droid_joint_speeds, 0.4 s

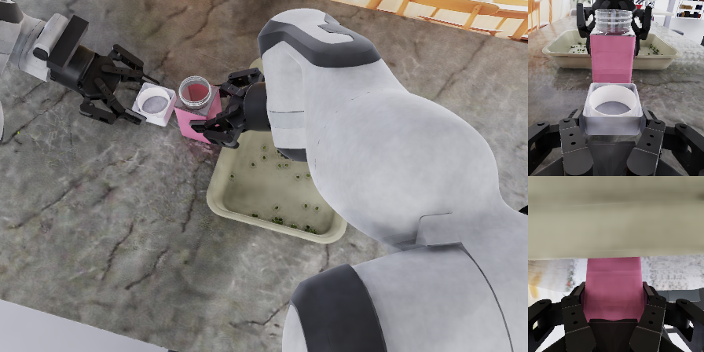R joints 25 42 5 -102 88 135 0, 554 235 72, 0 84 -54, -100 0 1, 56. L joints 33 57 0 -85 -50 88 103, 551 350 33, -1 -93 -37, -100 1 2, 56. Camera 173 3 871, 35 12 -93, 33 -95 0

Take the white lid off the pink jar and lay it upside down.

[0.00, 0.00, 0.00, 0.01, -0.01, -0.01, 0.01, 0.81, 0.00, 0.04, -0.01, 0.02, 0.00, 0.02, 0.04, 0.81]
